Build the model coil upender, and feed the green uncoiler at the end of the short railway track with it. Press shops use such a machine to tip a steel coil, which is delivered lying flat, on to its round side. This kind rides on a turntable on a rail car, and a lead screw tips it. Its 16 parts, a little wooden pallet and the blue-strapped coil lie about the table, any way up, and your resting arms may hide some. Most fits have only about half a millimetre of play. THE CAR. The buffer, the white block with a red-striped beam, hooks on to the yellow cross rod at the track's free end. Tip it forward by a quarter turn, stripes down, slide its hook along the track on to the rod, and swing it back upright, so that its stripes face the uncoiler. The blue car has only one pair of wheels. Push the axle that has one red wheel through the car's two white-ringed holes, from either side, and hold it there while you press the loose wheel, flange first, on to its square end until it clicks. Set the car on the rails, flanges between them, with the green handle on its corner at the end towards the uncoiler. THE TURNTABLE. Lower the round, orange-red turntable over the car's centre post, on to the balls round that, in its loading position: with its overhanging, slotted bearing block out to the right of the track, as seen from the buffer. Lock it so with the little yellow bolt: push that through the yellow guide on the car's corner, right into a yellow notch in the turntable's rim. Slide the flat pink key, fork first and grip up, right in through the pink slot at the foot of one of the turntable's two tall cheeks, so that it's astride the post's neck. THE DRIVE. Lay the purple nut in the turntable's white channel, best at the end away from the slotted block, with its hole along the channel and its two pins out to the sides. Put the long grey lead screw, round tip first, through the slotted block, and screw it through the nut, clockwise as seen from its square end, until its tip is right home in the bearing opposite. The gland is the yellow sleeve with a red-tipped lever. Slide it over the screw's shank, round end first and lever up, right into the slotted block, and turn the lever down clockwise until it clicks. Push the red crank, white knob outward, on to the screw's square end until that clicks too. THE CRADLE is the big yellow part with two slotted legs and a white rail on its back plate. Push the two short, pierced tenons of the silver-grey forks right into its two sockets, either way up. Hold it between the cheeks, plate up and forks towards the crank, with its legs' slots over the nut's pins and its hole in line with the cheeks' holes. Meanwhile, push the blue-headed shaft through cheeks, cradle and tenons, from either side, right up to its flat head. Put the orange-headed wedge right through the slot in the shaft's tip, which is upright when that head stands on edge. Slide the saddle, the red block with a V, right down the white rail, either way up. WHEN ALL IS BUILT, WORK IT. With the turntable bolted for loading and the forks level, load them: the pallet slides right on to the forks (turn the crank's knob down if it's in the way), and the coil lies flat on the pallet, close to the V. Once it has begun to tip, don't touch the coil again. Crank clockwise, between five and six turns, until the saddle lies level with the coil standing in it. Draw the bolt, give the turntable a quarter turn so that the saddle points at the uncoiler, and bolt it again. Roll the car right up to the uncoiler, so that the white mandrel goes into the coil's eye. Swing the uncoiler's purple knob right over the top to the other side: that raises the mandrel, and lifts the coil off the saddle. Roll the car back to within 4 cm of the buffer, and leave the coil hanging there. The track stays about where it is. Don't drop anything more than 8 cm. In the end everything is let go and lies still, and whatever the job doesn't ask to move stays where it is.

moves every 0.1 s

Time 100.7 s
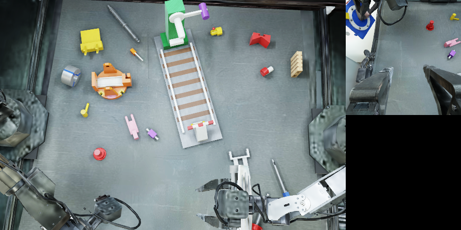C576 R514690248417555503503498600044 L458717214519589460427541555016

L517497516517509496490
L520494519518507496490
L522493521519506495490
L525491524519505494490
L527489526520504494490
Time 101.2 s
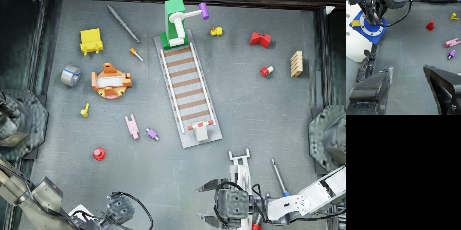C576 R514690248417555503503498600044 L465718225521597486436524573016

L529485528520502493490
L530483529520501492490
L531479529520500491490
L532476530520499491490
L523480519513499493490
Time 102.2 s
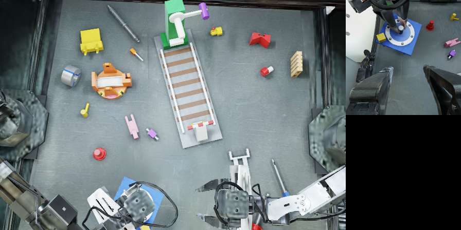C576 R514690248417555503503498600044 L483705249538584540435493576016

L524482523515494489490
L518501515510496491490
L515515510507497493490
L510512506504499496490
L505514505503500498490
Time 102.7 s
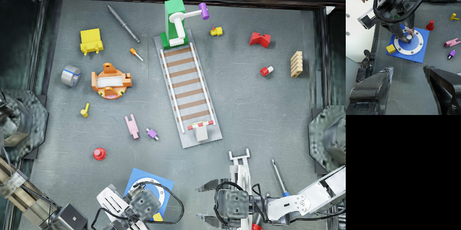C576 R514690248417555503503498600044 L488709253542575551431490572016

L504514504
L504516503
L504513503
L504505503
L504503503
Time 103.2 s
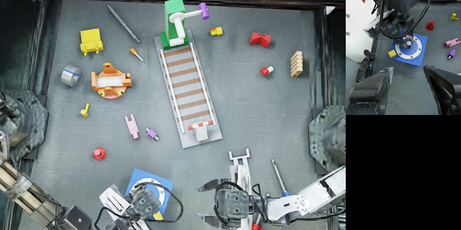C576 R514690248417555503503498600044 L488716254542575551431490572016

L504503502
L504504503
L504503503
L504504503
L503503502
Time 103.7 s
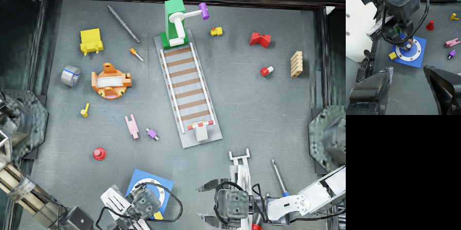C576 R514690248417555503503498600044 L488720254542575551431490572016

L503502502
L504499503
L505496502
L504495501
L504495502
L504495503
L504494503
L504494502
L504495502
L503497502
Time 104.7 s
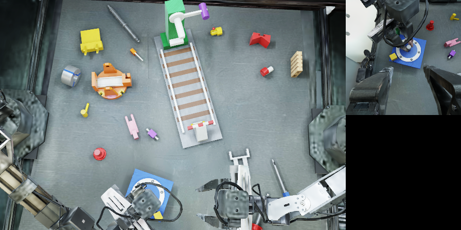C576 R514690248417555503503498600044 L488722254542575551431490572016

L502498501501500497490
L502500501502499497490
L501501500503499497490
L500501499503500497490
L500503499503500497490
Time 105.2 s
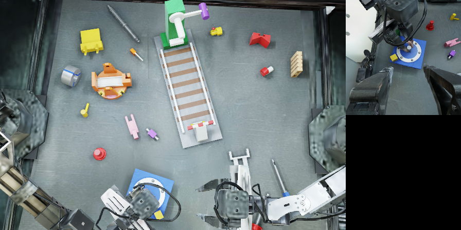C576 R514690248417555503503498600044 L488723254544572553430491571016

L500503499
L499503499
L500500500500500500490
L500500500
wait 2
L499500500500500500515
L500500500500500500515
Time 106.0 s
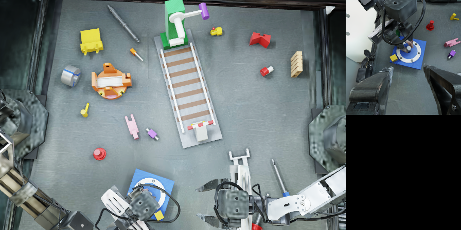C576 R514690248417555503503498600044 L488723254545571554430491571022

L500500500500500500513
hold
hold
hold
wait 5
R505507503494504497489 L494490494501500500500
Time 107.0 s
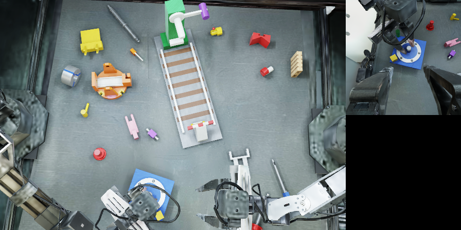C576 R514690248417556503503499600042 L488723254545571554430491570029

R510514506489508494489 L488480488501501501500
R515520508486512491494 L484474485502504504511
R515519509485513490500 L485470484502506505511
R516520510485514490500 L488473491503509508506
R516519511485515490500 L489477498504510511500
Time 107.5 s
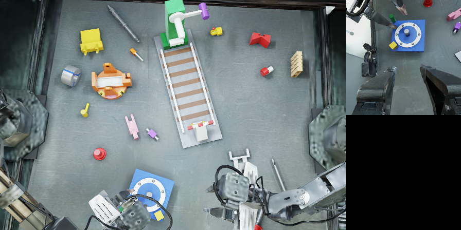C576 R520697250425566503520518596033 L481715252541572556438478575039

R517519509486515490500 L491479503505512512500
R517518509486515490500 L492481505505512513500
R518519508486514490500 L491483506505513514500
R518518507486515490500 L490484508505513514500
R519518507486515490500 L491486509505513514500
